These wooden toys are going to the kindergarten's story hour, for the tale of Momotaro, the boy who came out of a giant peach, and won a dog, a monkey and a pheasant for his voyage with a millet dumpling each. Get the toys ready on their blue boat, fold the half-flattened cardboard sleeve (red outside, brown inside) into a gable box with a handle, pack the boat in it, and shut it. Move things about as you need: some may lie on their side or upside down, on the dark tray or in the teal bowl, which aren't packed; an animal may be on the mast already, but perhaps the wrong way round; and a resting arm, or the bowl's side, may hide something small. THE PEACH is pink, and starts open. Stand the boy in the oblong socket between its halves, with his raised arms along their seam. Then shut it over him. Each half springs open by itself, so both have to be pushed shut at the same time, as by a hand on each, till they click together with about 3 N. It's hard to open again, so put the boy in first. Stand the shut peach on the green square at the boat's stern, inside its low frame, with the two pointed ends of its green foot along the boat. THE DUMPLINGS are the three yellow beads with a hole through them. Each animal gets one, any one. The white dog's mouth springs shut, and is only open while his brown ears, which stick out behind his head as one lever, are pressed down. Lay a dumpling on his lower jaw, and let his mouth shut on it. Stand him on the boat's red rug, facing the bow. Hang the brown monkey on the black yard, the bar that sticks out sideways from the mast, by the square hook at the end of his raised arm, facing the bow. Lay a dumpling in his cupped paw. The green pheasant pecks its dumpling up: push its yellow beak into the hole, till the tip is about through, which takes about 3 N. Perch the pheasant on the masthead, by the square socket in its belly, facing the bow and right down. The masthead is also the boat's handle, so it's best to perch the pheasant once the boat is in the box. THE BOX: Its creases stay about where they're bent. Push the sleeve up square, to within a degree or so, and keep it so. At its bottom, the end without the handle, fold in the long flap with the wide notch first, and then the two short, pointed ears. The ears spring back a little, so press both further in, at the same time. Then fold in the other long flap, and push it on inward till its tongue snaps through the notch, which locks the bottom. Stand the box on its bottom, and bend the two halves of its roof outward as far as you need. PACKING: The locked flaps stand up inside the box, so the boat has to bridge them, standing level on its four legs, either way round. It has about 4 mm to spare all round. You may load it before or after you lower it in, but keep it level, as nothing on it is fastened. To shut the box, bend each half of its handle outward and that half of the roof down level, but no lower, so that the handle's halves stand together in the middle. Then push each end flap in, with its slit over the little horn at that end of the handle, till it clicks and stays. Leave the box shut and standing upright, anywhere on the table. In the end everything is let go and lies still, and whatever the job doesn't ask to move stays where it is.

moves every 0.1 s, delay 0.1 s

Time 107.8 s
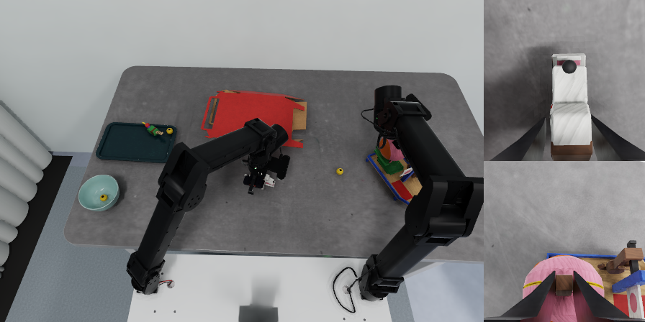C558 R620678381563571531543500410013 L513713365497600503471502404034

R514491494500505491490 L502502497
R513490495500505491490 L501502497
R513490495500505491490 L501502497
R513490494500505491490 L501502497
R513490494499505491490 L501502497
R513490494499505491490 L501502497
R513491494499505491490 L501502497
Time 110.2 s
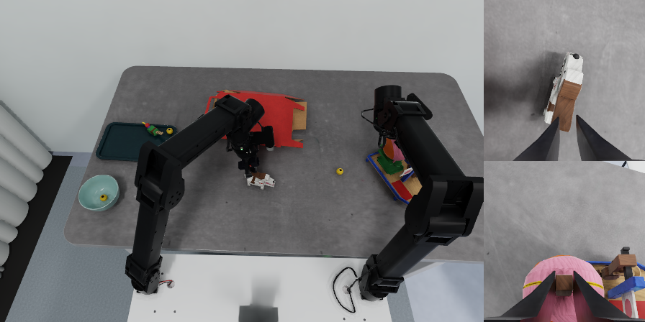C558 R622676380567568529541498409013 L511695365531594486507483402008

R505496497500502496490 L502493502492486485492
R505496497500502496490 L503494502495491490500
R505496497500502496490 L503496502499496495500
R505496497500502496490 L503498501
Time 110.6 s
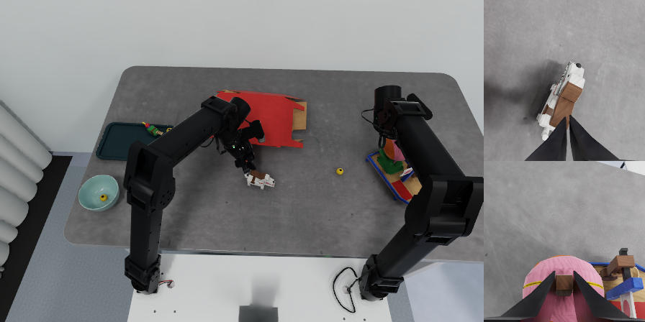C558 R622676380567568529541498409013 L511694366544588484517475405000

R505496498500502496490 L503498500
R504496498500502497490 L502498501
R502497499 L502498500
R502498499 L502498500
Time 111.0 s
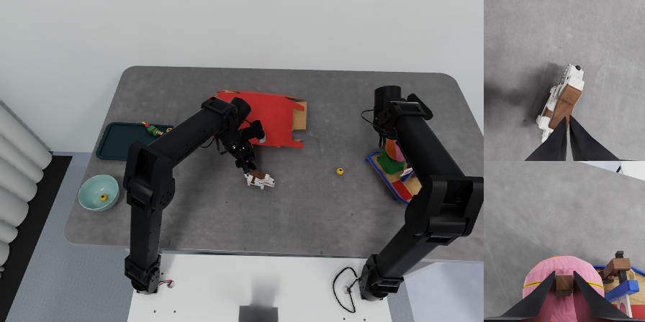C558 R623676380569567528540497408013 L511694366544588485516475405000

R502498499 L501498501
R502498499 L501498501
R502498499 L501498501
R502499499 L501498501
R502499499 L501498500
L501498500
L501499500
hold
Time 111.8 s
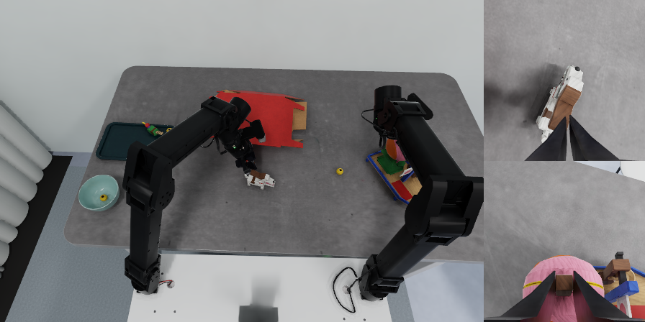C558 R623675380570566528540497408013 L511693366545588485516475404000

hold
hold
hold
hold
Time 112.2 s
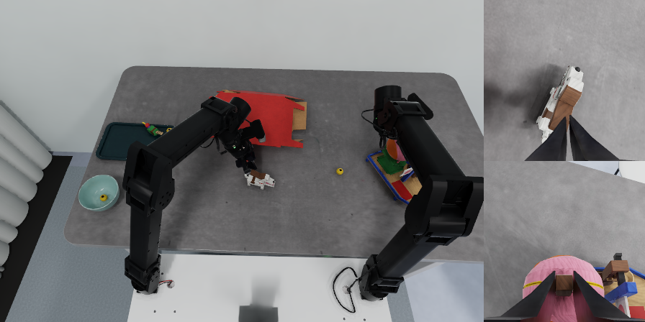C558 R624675380570566527539496408013 L511693366545588485516476404000

hold
R500505500
R501511499
R502513499
R502511501501499500490
R501508502
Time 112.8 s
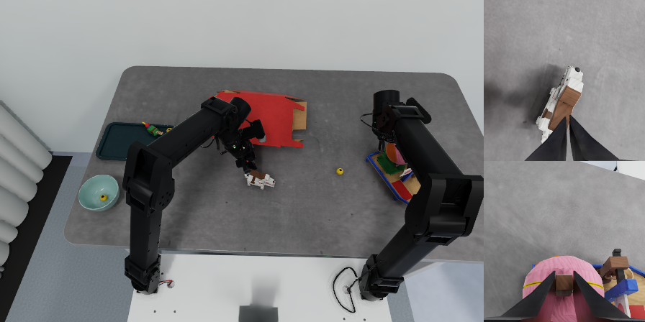C558 R624680379571566526538495408013 L511693366545588485516476404000

R499504502
R499503502
R500505501
R500506501
